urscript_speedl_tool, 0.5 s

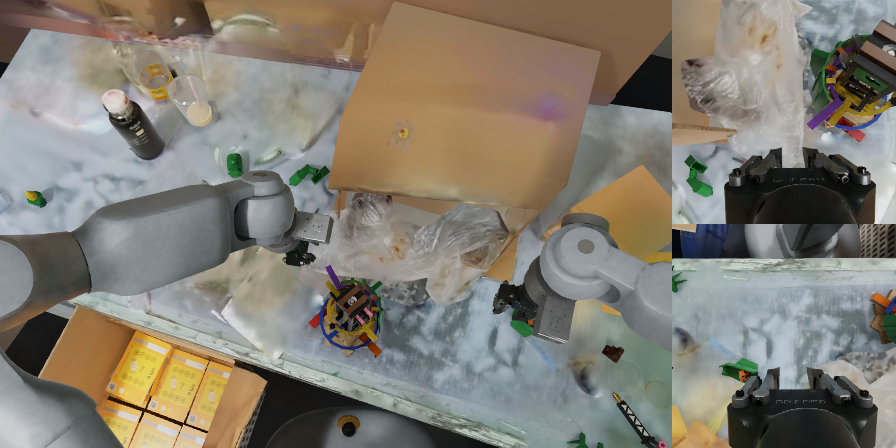R 301 938 170, -5 100 -5, -95 -3 32, 32. L -40 966 298, 24 97 10, -19 15 -97, 25. Camera 1158, 0 94 34, 100 0 0

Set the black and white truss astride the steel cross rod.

speedl(in_tool([0.015, -0.123, 0.026, 0.11, -0.01, -0.34]), a=5) # right
rq_move(170) # right
speedl(in_tool([-0.028, -0.013, 0.026, 0.10, 0.04, -0.36]), a=5) # left
rq_move(193) # left
